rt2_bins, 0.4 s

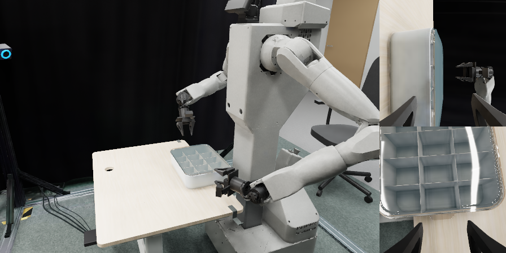R 304 -220 158, 6 57 -82, 100 -8 1, 49. L 309 179 106, 41 -91 -4, 0 -4 100, 59. Camera 778 1106 714, -32 -88 -34, -94 35 0

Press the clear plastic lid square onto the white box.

0 128 126 130 128 128 128 112 128 128 128 128 128 128 86
